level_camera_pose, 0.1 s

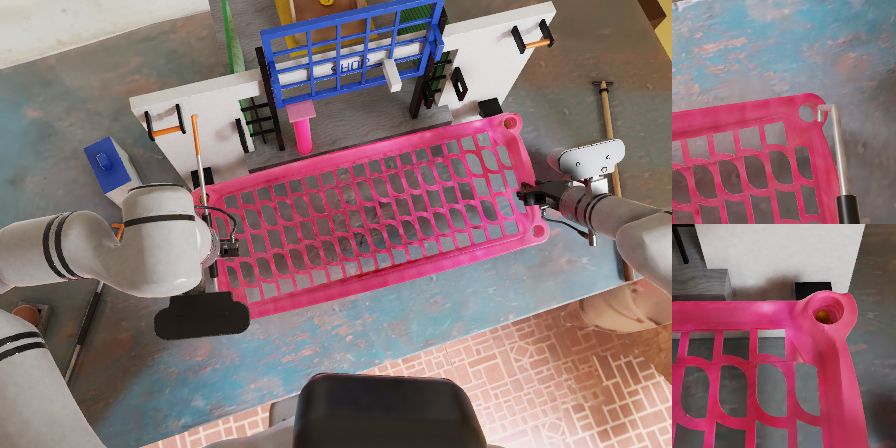R 351 875 334, -14 84 52, 97 0 25, 16. L -180 732 178, -11 98 18, -99 -9 -10, 13. Camera 992, 0 96 29, 100 0 0
R588719334486584552597500525016 L455683295489598518401491490013

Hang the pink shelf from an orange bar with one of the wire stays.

R588715335489590543597500525000 L455683295489598518401491490000
